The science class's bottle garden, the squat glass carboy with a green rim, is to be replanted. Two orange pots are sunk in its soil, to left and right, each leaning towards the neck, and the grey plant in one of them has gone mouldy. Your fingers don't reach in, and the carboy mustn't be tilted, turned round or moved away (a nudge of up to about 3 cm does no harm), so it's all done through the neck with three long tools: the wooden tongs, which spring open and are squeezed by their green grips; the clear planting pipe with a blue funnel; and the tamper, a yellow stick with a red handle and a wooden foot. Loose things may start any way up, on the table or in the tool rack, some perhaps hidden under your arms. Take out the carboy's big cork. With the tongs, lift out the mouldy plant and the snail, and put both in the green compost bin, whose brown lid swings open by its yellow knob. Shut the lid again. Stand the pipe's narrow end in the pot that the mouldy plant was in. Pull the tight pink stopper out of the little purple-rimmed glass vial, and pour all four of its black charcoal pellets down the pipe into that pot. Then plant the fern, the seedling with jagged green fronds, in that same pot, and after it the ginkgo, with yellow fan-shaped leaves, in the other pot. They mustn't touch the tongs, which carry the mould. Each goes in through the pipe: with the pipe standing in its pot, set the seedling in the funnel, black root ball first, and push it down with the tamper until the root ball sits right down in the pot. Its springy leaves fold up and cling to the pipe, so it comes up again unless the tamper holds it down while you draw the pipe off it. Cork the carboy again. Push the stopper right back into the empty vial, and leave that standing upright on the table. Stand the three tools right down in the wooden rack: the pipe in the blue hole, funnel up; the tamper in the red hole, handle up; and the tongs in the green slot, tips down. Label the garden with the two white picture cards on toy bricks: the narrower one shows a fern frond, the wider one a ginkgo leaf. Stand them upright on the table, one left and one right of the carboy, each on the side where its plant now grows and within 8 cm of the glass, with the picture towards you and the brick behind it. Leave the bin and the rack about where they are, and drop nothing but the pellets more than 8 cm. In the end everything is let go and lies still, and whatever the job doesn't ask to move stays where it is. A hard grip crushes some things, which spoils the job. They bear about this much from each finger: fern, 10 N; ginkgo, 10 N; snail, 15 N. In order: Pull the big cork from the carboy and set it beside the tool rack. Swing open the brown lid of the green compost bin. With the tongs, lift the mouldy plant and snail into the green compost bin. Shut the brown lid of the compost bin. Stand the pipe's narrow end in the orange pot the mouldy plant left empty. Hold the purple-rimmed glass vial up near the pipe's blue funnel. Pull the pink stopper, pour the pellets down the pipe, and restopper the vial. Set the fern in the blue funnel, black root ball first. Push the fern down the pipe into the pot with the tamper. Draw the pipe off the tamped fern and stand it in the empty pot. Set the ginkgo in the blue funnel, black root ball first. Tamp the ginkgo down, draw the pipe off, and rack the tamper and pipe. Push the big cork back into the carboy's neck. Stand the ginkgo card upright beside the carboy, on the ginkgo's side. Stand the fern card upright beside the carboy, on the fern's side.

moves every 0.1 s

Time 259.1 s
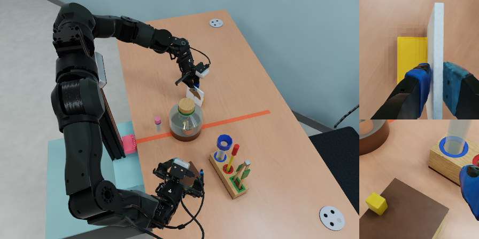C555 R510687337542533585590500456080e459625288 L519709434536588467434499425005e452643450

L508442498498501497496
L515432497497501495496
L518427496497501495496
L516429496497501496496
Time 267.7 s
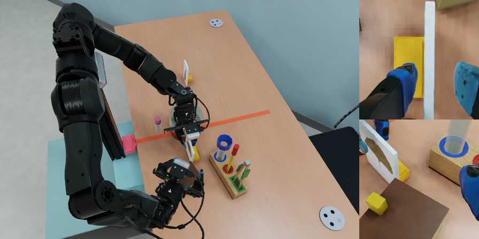C555 R510687337542533585590500456080e459625288 L510709366512586451404499473024e462650422

L495461522500499500500
L504448521495492498540
L511445514491487498540
L513449513490484499540
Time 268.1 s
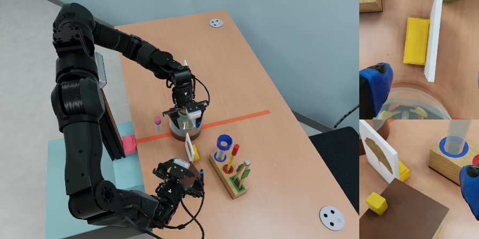C555 R510687337542533585590500456080e459625288 L511691374518583448408496461062e459649433

L513454516491483499533
L513464520492482499521
L512473523492482499508
L511486528493481500500
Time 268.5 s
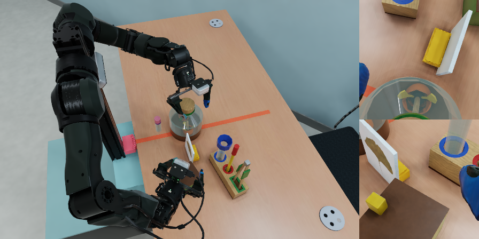C555 R510687337542533585590500456080e459625288 L517678383533577446421492440089e456648440

L509495531493481500500
L506502533494481500500
L505503535495481500500
L503502522497488500500
